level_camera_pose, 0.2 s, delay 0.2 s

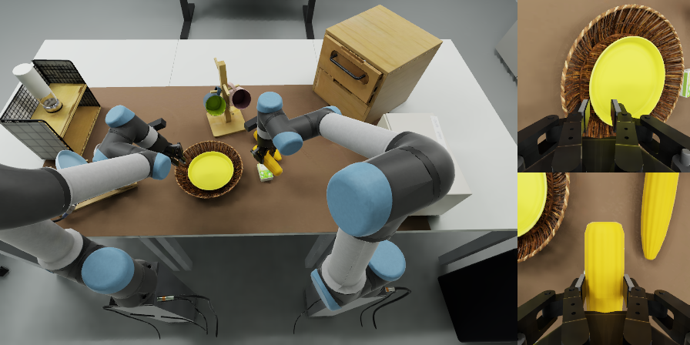R 43 898 618, 0 100 0, 80 0 60, 39. L -295 906 603, 43 90 4, 90 -43 9, 26. Camera 1022, 1 85 52, 100 -1 0
R511724404500600500580500560039 L426727401543590504590457509026

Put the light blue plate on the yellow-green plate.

R511724404500600500580500560000 L416726403527596500594473520026
